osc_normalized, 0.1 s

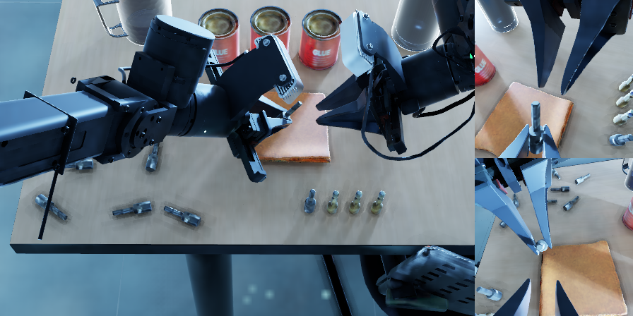R 432 -101 86, -4 86 -51, 99 -4 -16, 20. L 424 -43 80, 36 -74 -57, -92 -37 -10, 12. Camera -6 -11 698, 52 2 -86, 3 -100 0

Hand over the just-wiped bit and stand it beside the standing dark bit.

[0.000, 0.000, 0.000, 0.000, 0.000, 0.000, 0.54, -0.002, -0.003, 0.000, 0.000, 0.000, 0.000, 1.00]
